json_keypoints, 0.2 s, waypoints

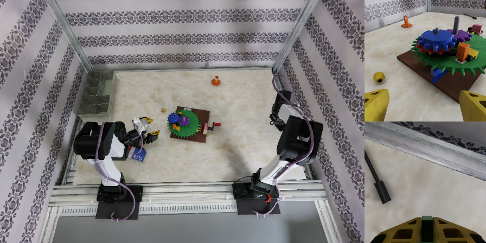R 310 -486 60, 16 -47 -87, -94 -33 0, 9. L 300 156 86, 53 -83 -18, -85 -53 -3, 65. Camera -177 22 957, 50 0 -87, -2 -100 -1
{"right": {"points": [291.1, -430.0, 164.3, 324.0, -481.3, 59.9, 296.7, -490.8, 60.0]}, "left": {"points": [236.4, 255.3, 107.3, 263.9, 133.0, 84.9, 335.8, 178.3, 87.4]}}

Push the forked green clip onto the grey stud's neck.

{"right": {"points": [323.4, -392.0, 187.7, 359.5, -431.1, 79.7, 343.2, -442.7, 80.3]}, "left": {"points": [236.2, 255.0, 106.8, 263.5, 132.7, 84.2, 335.4, 178.0, 86.4]}}
